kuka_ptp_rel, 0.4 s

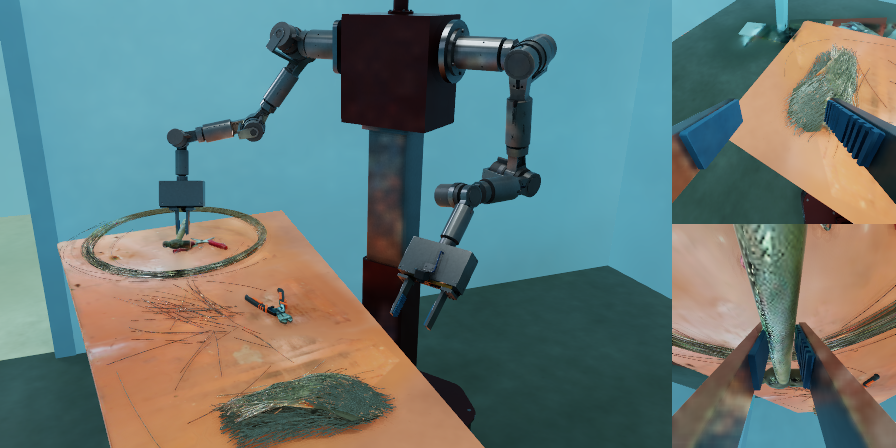R joints 113 -61 133 43 24 -79 -91, 200 -675 95, 28 21 -94, -60 80 0, 22. L joints -80 -90 109 -103 17 49 -18, 470 332 209, 72 -6 -69, -9 -100 -1, 74. Torso joints 376. Base. Head -33 57. Camera 1518 879 839, -77 -54 -34, -58 82 0

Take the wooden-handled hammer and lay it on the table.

R: GRIP(0.0)
L: PTP_REL {A1 -9.44, A2 -5.43, A3 12.12, A4 6.77, A5 -12.54, A6 14.31, A7 19.33}
SET_base({forward 0.1, left 0.0, turn_left 0.06})
